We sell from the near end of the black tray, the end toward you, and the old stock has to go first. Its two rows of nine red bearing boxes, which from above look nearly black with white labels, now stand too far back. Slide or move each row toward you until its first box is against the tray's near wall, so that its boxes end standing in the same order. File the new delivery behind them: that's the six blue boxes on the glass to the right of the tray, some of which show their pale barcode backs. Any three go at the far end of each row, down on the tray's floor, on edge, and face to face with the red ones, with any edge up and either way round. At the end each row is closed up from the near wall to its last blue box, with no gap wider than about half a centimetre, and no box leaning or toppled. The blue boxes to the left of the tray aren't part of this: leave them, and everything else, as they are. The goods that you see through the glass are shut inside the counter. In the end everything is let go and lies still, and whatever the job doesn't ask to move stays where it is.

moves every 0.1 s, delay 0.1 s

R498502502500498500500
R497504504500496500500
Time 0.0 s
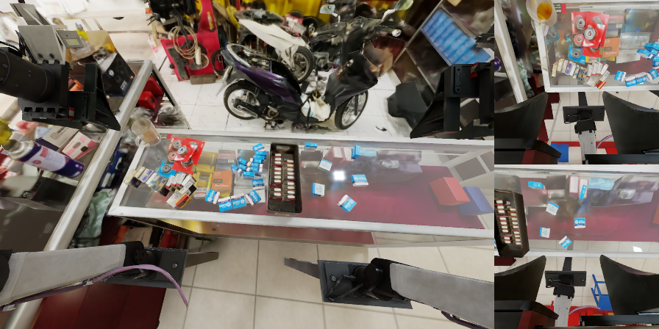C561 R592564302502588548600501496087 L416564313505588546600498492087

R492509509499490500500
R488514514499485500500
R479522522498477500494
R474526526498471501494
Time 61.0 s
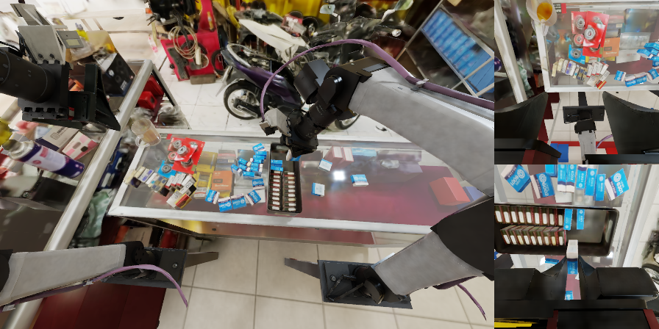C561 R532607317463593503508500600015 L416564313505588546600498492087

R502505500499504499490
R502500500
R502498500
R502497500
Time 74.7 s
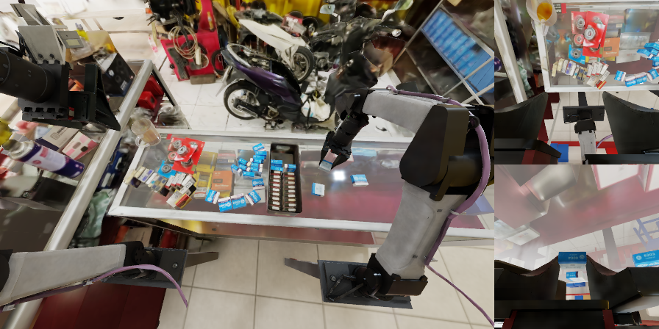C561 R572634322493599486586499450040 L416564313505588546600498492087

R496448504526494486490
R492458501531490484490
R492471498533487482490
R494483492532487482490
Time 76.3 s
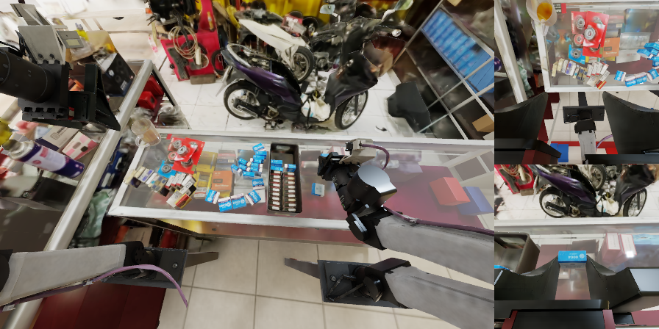C561 R564620322503520598600503496040 L416564313505588546600498492087

R496533496497496495490
R496522497498497497490
R496518498499497497490
R496511498499498498490
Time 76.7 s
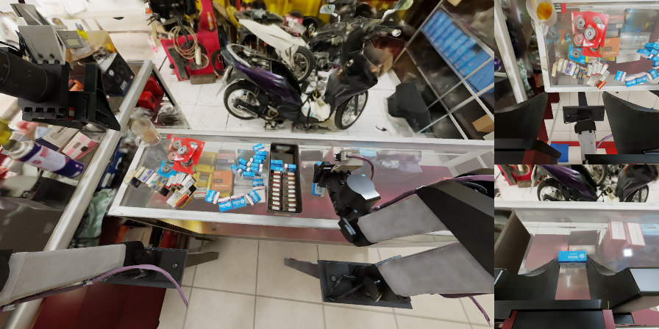C561 R564629321502521598600501498040 L416564313505588546600498492087

R496507498499498498490
R497507497498498498490
R497507497497498498490
R497507497497498498490
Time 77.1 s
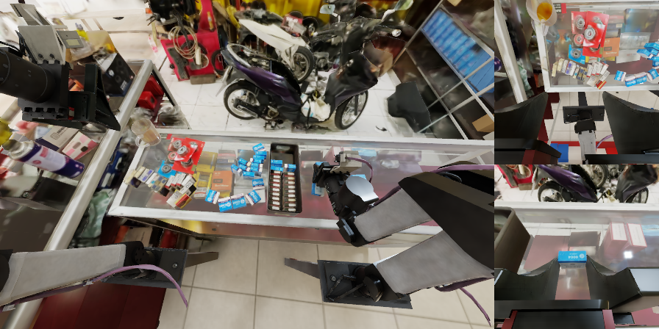C561 R564629321502520598600501498040 L416564313505588546600498492087

R497507497497498498490
R496507497497498498490
R496507497497498498490
R497507497497498498490
R497507497497498498490
R497507497497498498490
R496507497497498498490
R496507497497498498490
R497506497497498498490
R497506497497498498490
R497505498
R497505498
R497505498
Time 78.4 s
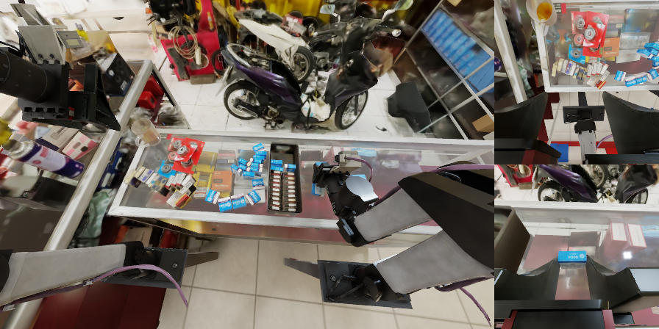C561 R564629321501520598600500499040 L416564313505588546600498492087

R497505498
R497505498
R497505498
R497504498498499499523
R497504498498499499523
R497501499500499500518
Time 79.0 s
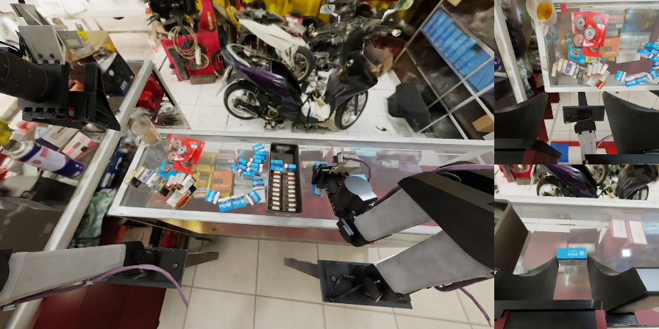C561 R564632320501524597600499499061 L416564313505588546600498492087

R497496501
R497496501
R497496501
R497496501
R497492501501499501500
R497487501499499501500
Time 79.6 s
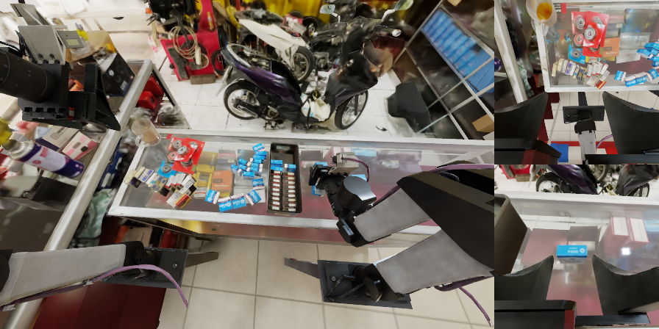C561 R564633320501525597600498499062 L416564313505588546600498492087

R497472503496499501500
R497460506494500501500
R495443510492497502500
R494428517493495504500
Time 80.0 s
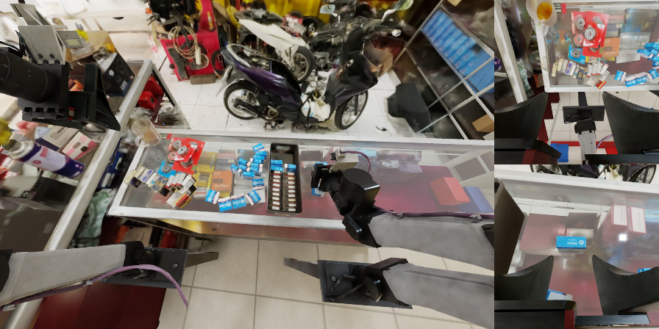C561 R564631315502547588600494501062 L416564313505588546600498492087

R492432522495483505500
R491450521495470505500
R489472514491459501500
R484479511490451498500
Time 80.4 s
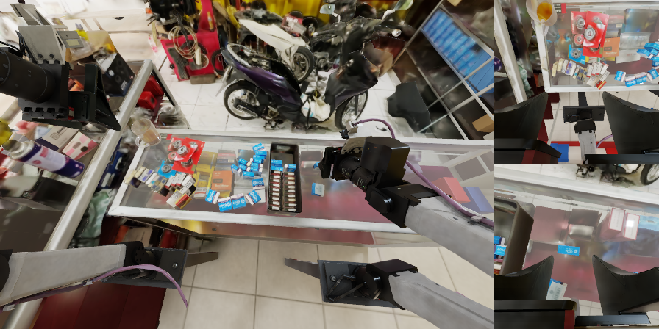C561 R567620317486564576598500518062 L416564313505588546600498492087

R481478512493447496500
R483477514496445494500
R486477515499445492500
R490479517502446490500
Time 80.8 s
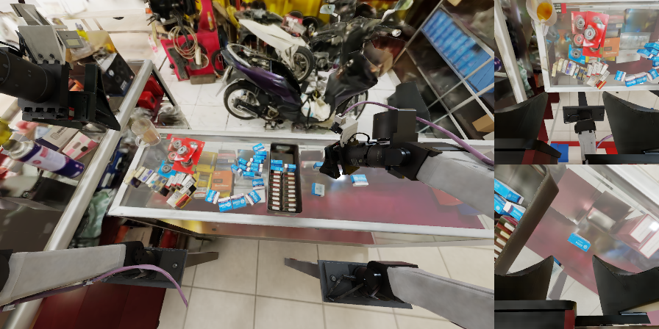C561 R563620314457580541578510562062 L416564313505588546600498492087

R493482519505446488500
R495485520507447487500
R496488519509449486500
R496491518510450485500
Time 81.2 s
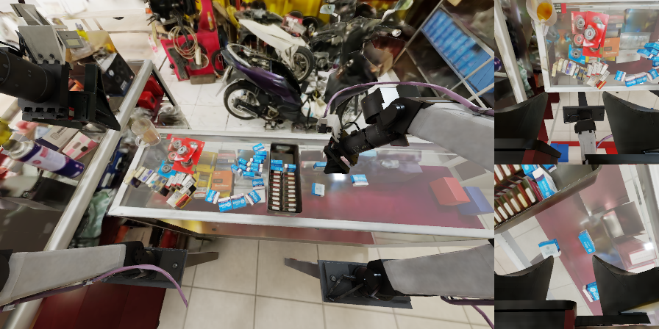C561 R562617314452587509539512591062 L416564313505588546600498492087

R499501518511459486500
R501511519510467488500
R502523517508479492500
R501529516507488496500
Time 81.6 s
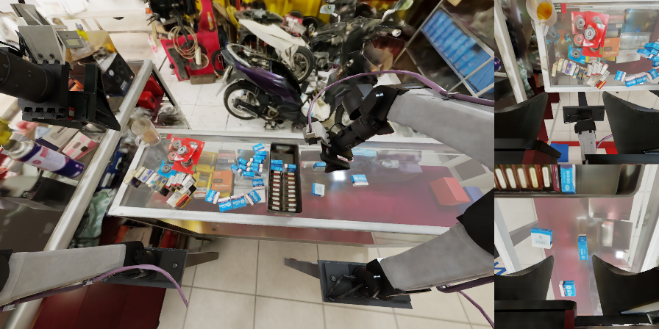C561 R562621316461592497506506600062 L416564313505588546600498492087

R500526512505493498500
R500524503501496498500
R499514503501497499500
R499507502
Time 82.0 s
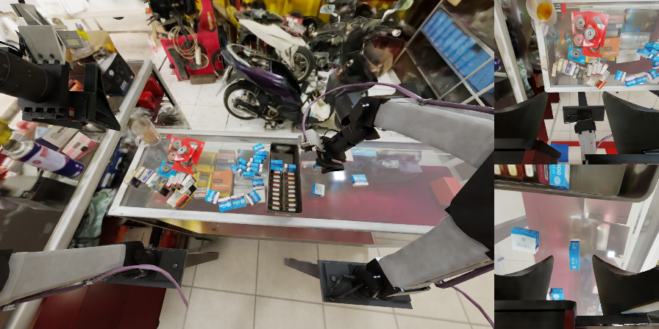C561 R562628318463593498502503600062 L416564313505588546600498492087

R498503503
R498503503
R498503503
R498503503
R498503503
R498502503
R498502503
R498502502
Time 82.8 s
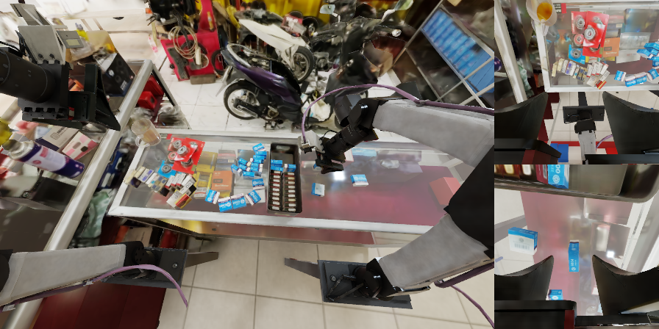C561 R562628319463593499501502600062 L416564313505588546600498492087

R498502502
R498502502
R499502501
hold
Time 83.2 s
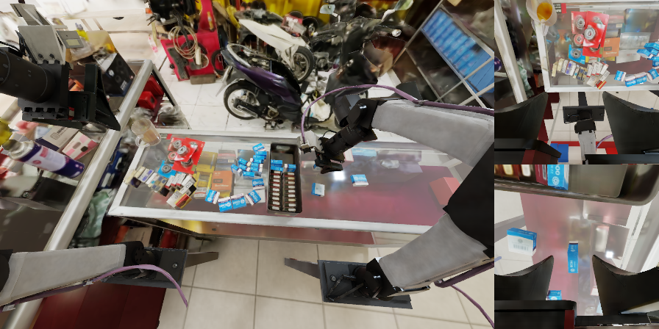C561 R562629319463593499500502600062 L416564313505588546600498492087

hold
hold
R500501500500500500460
R500500500500500500460
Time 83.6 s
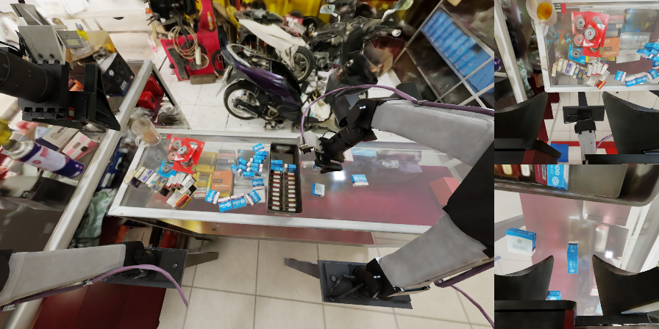C561 R562629319463593499500501600045 L416564313505588546600498492087

R500500500500500500460
R500500500500500500477
R500500500500500500486
R500500500500500500485
